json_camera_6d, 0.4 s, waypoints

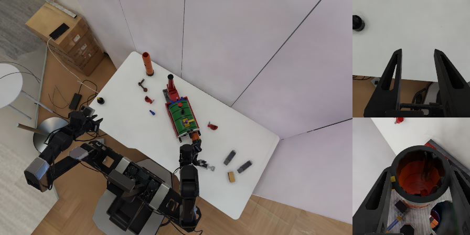R 123 153 1241, 41 -50 77, -66 41 62, 54. L -414 3 1091, 31 -38 87, 88 45 -11, 34. Camera 1323, 0 -26 -97
{"right": {"position": [0.123, 0.153, 1.241], "rotation": [0.627, 0.763, 0.159, -0.662, 0.415, 0.624], "gripper": 0.054}, "left": {"position": [-0.414, 0.003, 1.091], "rotation": [0.350, -0.804, -0.480, 0.884, 0.453, -0.115], "gripper": 0.034}}

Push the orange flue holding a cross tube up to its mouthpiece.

{"right": {"position": [0.118, 0.141, 1.244], "rotation": [0.627, 0.761, 0.164, -0.664, 0.412, 0.625], "gripper": 0.012}, "left": {"position": [-0.414, 0.002, 1.091], "rotation": [0.351, -0.805, -0.479, 0.884, 0.454, -0.115], "gripper": 0.036}}
